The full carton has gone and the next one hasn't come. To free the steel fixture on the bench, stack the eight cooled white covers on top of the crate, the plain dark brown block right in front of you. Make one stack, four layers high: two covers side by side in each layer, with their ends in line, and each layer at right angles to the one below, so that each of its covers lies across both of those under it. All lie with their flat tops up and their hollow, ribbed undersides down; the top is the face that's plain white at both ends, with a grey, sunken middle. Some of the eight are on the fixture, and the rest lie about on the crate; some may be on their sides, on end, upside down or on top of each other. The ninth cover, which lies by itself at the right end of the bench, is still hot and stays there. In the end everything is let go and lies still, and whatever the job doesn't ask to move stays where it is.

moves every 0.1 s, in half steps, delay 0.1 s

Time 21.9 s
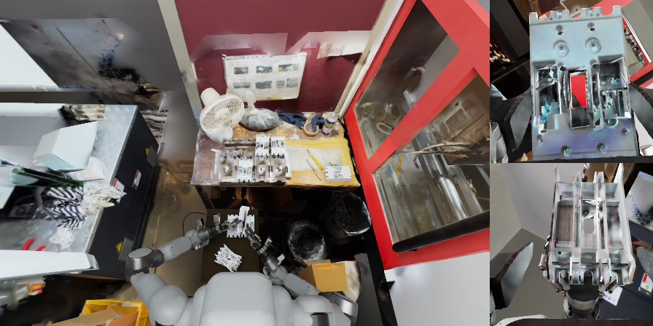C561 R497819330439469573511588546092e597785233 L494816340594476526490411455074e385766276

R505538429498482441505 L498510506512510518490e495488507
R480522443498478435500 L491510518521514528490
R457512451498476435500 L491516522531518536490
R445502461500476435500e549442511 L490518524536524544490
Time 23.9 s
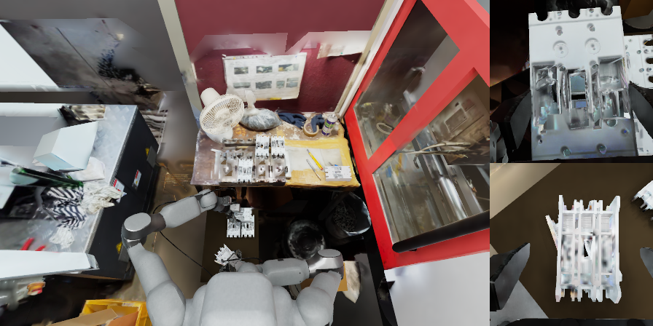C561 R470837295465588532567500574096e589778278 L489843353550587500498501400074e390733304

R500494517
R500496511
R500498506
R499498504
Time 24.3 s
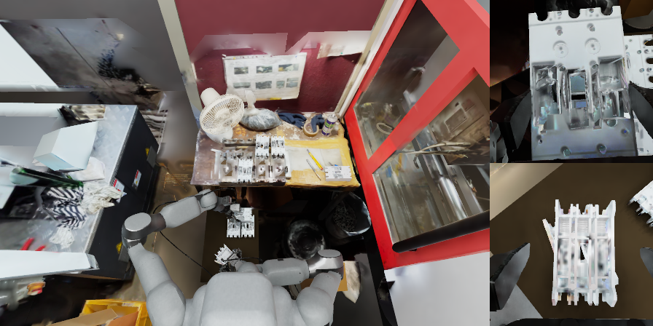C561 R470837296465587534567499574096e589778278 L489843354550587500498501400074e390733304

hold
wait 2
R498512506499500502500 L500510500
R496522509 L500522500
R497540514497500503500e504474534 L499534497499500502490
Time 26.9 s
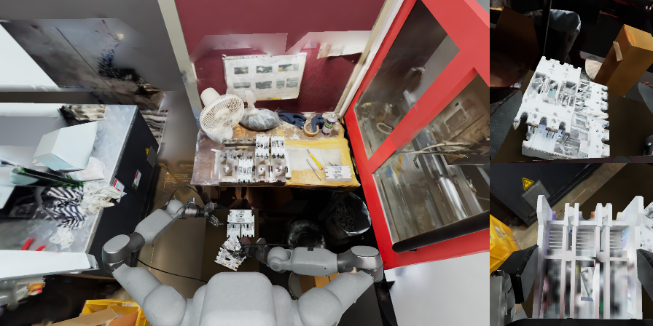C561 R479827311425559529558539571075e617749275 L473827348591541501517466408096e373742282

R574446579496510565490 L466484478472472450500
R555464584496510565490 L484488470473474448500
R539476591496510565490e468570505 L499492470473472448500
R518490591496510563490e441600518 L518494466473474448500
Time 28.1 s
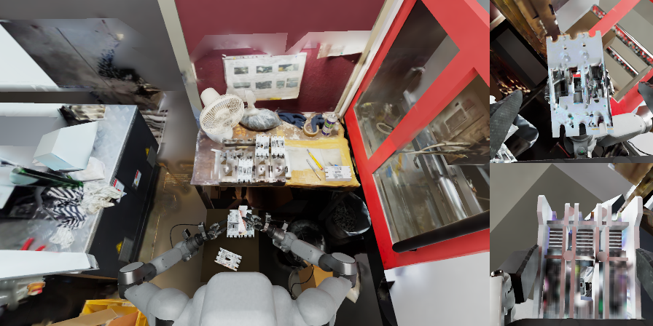C561 R491811346413467538498578563075e600774271 L474819336587471540503422437096e379769262

R499496504
R499494504
R499494504
R499496502
R499496502
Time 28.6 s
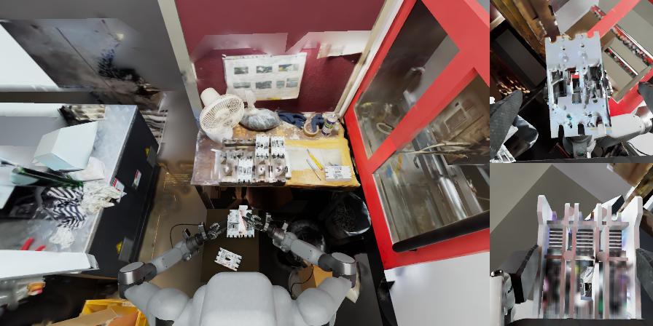C561 R491811347414467538498578563075e599774271 L474818337587471540503422437096e380769262

hold
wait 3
L513500501
L525500503498498499500
L541496505497498497500
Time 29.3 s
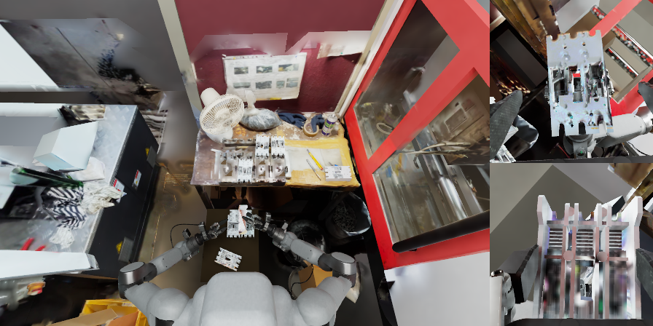C561 R491810347414467538498578563075e599774272 L476819337587471541503422438096e380770263

L552496505
L561494509499498497500
L564490512e522522498
L554486511e518520498
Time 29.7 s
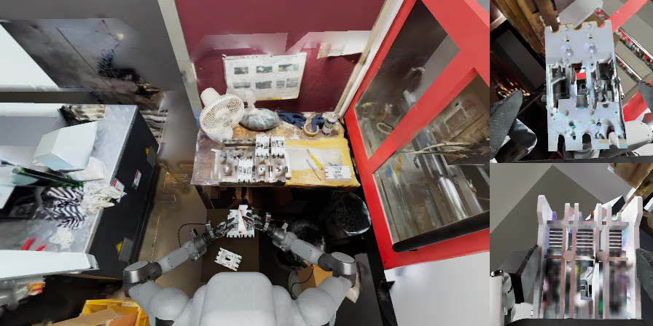C561 R491810347414467538498578563075e599774272 L488818339586471542503421439096e384773264

L540486514
L528494507498500499491
L520494504500502500491
L510494502500500500460
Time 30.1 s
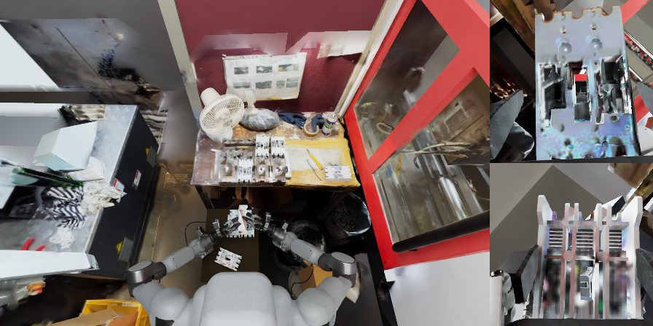C561 R491810347414467538498578563075e599774272 L493817341586470542502421439092e386775264

L504498501500500500460
L503500499500500500460
L500502500500500500460
R499500497500498500519 L500502500500500500460
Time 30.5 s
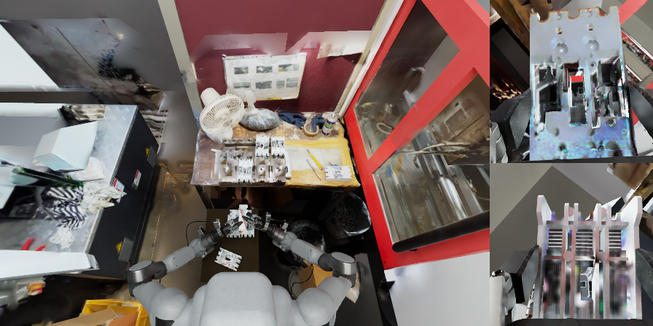C561 R491810347414467539498578563074e599774272 L494816341586470542502421439074e386775264

R499500497500498500519 L500502500500500500460
R520504493500500500517 L500502500
R545514490498502499506e517500474 L500498500
R576526481500502496500e528496462
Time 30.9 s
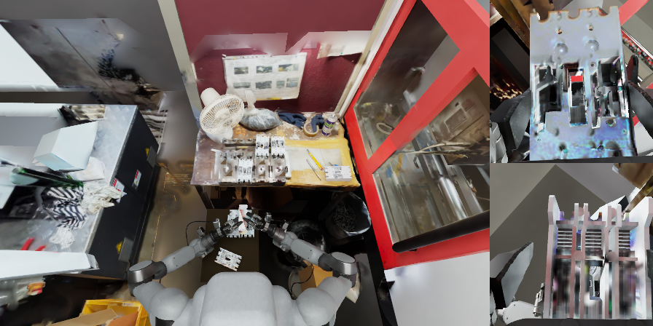C561 R492810346414466537497577563092e600773271 L494816341586470542502421439074e386775264

R596534474500502494500
R572558443513500473500 L501504498504506510490
R537580411524496451500 L500510496511510522490
R493582392527494442500 L493512495517516533490
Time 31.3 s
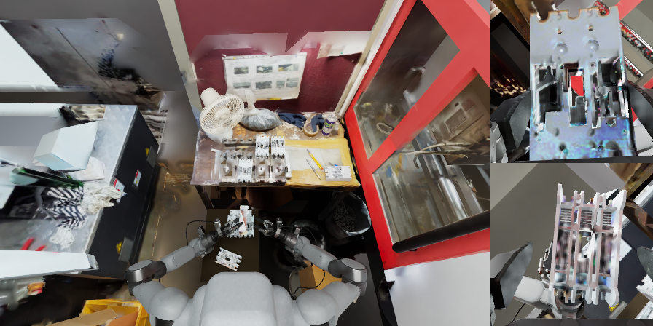C561 R506818336409476534507572569092e608770264 L495817340588473539504422438074e385773265

R464576389531494439500e551452462 L494514493521522540490
R450562388532492440500e543456461 L492516493526526549490
R449558389534492442500 L493516491531528557490e461432523
R452558393531492443500 L493514491531530557490e464432520
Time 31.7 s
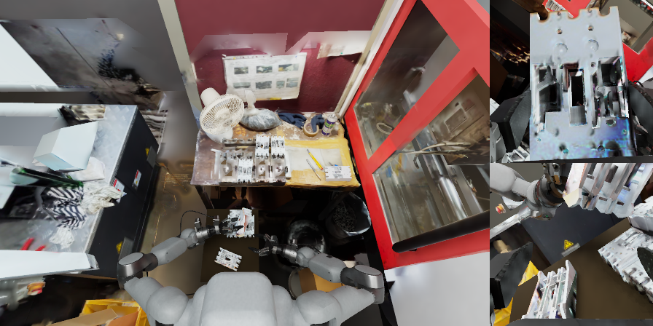C561 R500837314405514528531543585092e618760258 L493824337598501521516437424074e378762271

R452556393528492445500 L496508494532530556490
R458544410524494456500 L496510494531532557490
R464534421518496464500e499512476 L496512490531532557490
R478528446512498475500e496516477 L497512490532532556490
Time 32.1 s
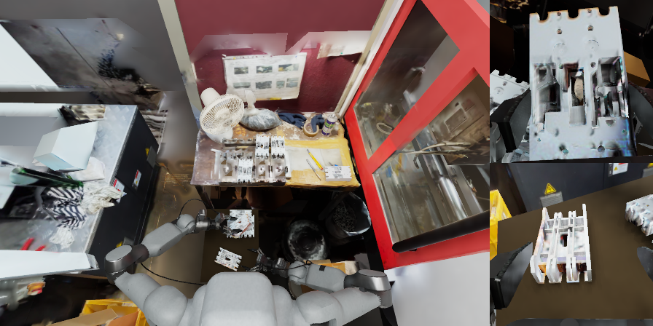C561 R491849295415543530537510592092e621757254 L491830335591541503520463409074e373749276

R481514462508498486500 L499514487530532555490
R493510486506500491500 L500516489528530554490
R498504495 L503518488529530552490
R503504499 L505522487524526542490e525490540
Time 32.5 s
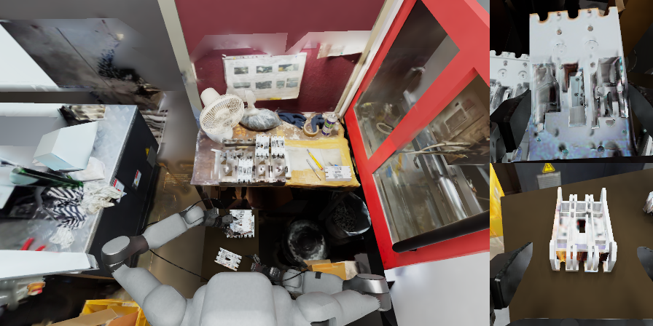C561 R488852289419550531536500593092e620759252 L488836333562579498507493401074e375741285

R504506500 L505528487517520533490e528498537
R504506500 L505532493509510516490
R504506500 L505528498503504503490
R503504499 L497520503
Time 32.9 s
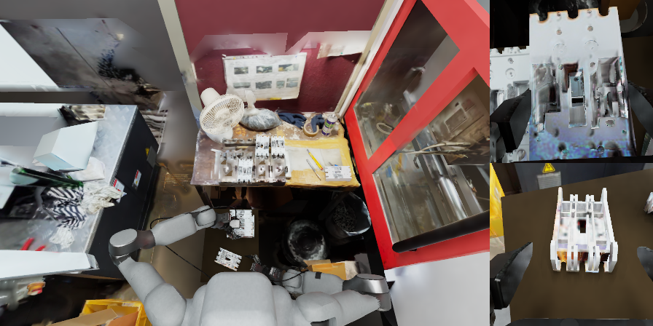C561 R488852289419550531536500593092e620759252 L489842332550586500498501400074e379740290

R503504499 L497510501
hold
hold
hold
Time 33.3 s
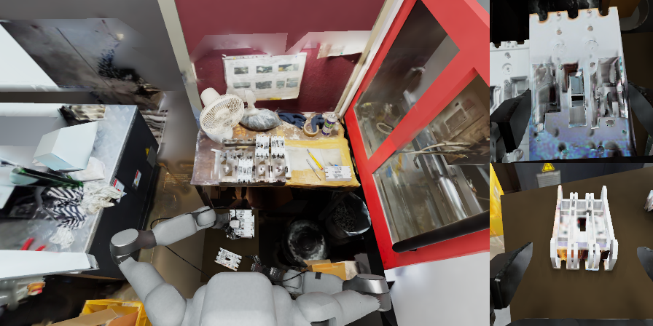C561 R488852289419550532537500593092e620759252 L489843332550587500498501400074e379741290

hold
L500510500
L500520500
R489510506 L497532501
R476522512497500501500 L496538500
R460538521 L494536500
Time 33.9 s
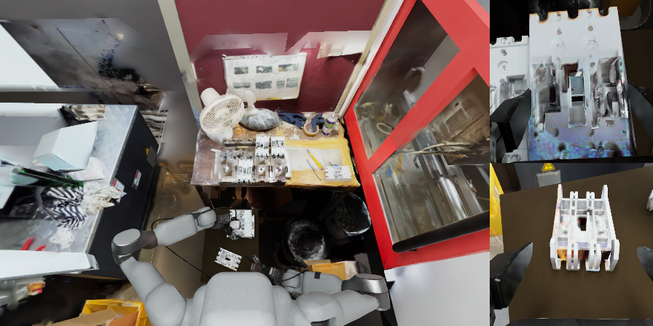C561 R487854289419550531537501593092e618761252 L489847332550586500498501400074e380743291

R451550526 L496530499499498502490
R453546527 L498520499499498502506
R463542524 L499512497
R476530518500500500494 L498506499499500502514e503492508
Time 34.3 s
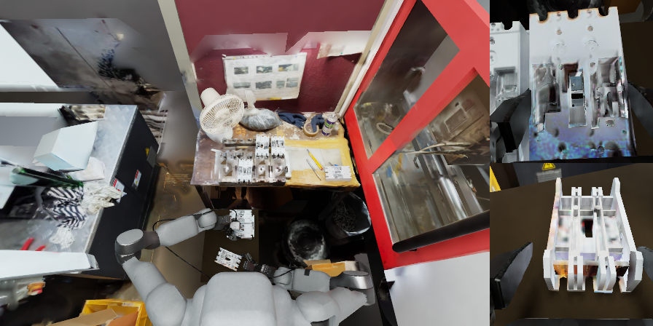C561 R476863293419550531536502593092e610771256 L489852332550587500499501400075e381745291

R484520513500500500494 L498502499500500500507e503490510
R494508510500500500460
R497500507500500500460
R500496506500500500460 L497478503
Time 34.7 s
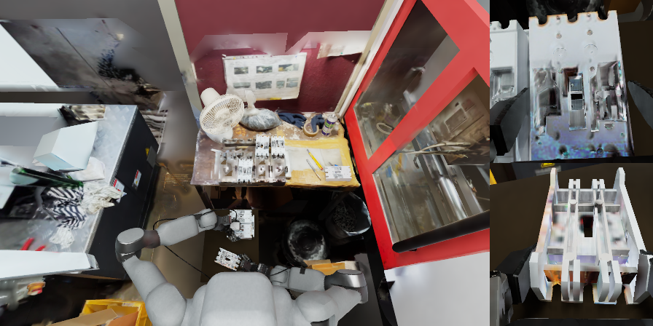C561 R474866294419550530536502593076e607774257 L489853332550587500499501400082e381744292

R500496506500500500460 L497458501
R500476506502500501460 L485430505496494490500
R500454506502502501460 L471416503488486480500
R505422509496504509490 L438422510479474466515
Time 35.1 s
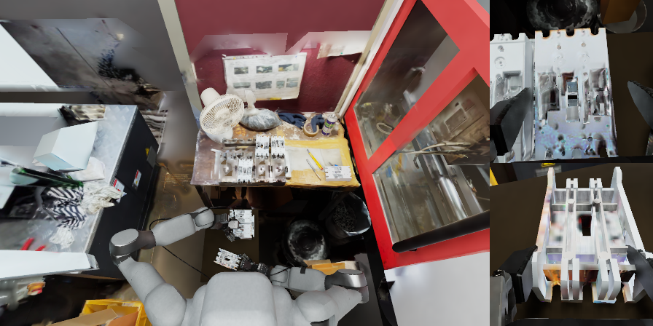C561 R475864294419551530536502593074e608772257 L487843331554584498502497400082e377740288

R510400513493504519490 L426428507473468453515
R534386528484510535490 L403450511470462451511
R552380536476514551490e547450463 L405456507469464453500
R568390544472518555490e540458460 L406460508469464453500
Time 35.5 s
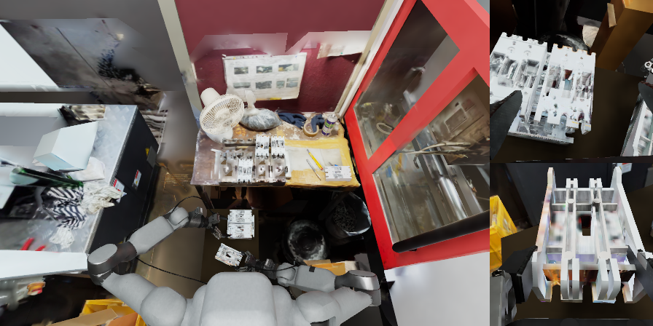C561 R481841298411533530539524589074e616764254 L471826332582557499520469407096e365736271

R571400543469520557490 L410460510469464453500
R562416550471520557490 L428470508467464453500
R551430557472518555490 L448476507467464453500
R530454570469518557490 L484488502467464453500
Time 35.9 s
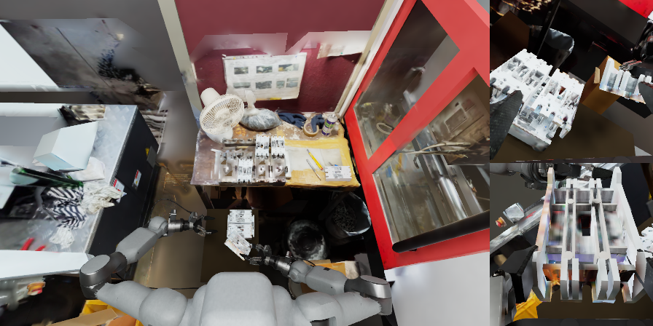C561 R493822308408502539532560573074e618762248 L458816334596524513525440424096e363738263

R514468583471518557490e450574480 L512496503469464453500
R499488590472518555490e431590479 L548504499469468453500
R497498595470520553490 L566512501469470453500e530578488
R494504581476516544490 L567512499475476460500e531576487
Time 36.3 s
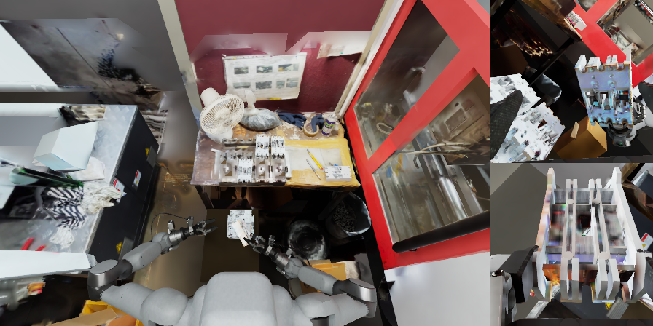C561 R494817323417478551513582556074e610773247 L463815336595499532519420442096e365746261

R493502566482512536490 L557510497480480468500
R496504548486508525490 L536504501485484477500
R498502533491506518490 L529504498490490483500
R502500516496504509490 L513502499496496494500
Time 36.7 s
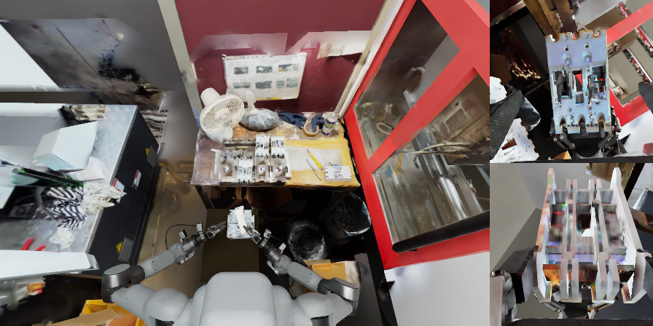C561 R492817336428467561496590544074e599784247 L473817336588484545507411455096e370758259

R500498504 L504500500
R502496501 L499500504
R501496503 L499500504
R502496501
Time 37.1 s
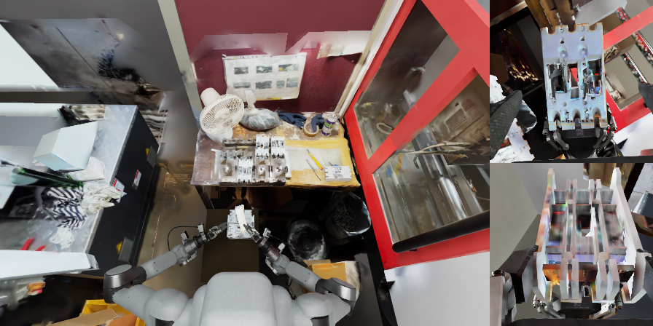C561 R492817337430466562494590543074e597785247 L474817335587484546506410456096e371759259

R502496501
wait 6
L515500506
L532498513
L555494518
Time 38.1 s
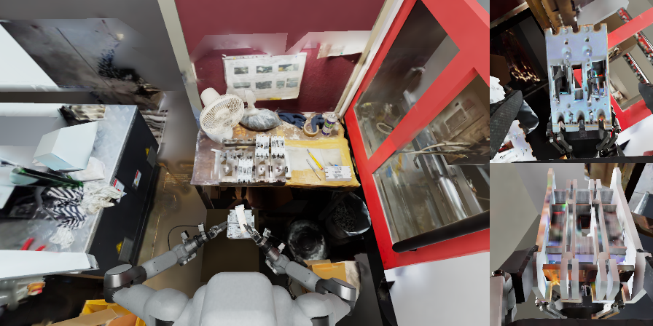C561 R492817337430465562494590543074e597785247 L476817337587484547507410457096e372760260

L571492522500504500500
L570490519
L558488517
L539494509500500500490
